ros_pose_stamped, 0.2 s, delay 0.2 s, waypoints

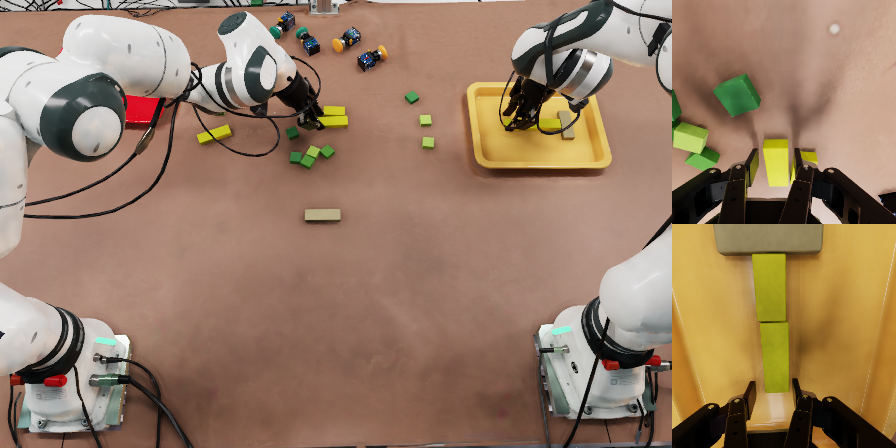R 546 -462 24, 1 21 -98, -100 4 0, 45. L 565 23 22, 1 -44 -90, 100 2 0, 43. Camera -179 -14 1016, 41 0 -91, -2 -100 -1
right_pose: {position: {x: 0.5459, y: -0.4617, z: 0.0241}, orientation: {x: -0.688, y: 0.718, z: 0.073, w: 0.076}}
right_gripper: {position: 0.0447}
left_pose: {position: {x: 0.5651, y: 0.0228, z: 0.0222}, orientation: {x: 0.681, y: 0.696, z: -0.158, w: 0.164}}
left_gripper: {position: 0.0428}

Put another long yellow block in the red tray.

right_pose: {position: {x: 0.5421, y: -0.4605, z: 0.0330}, orientation: {x: -0.686, y: 0.719, z: 0.078, w: 0.079}}
right_gripper: {position: 0.0448}
left_pose: {position: {x: 0.5651, y: 0.0241, z: 0.0234}, orientation: {x: 0.678, y: 0.699, z: -0.158, w: 0.164}}
left_gripper: {position: 0.0019}
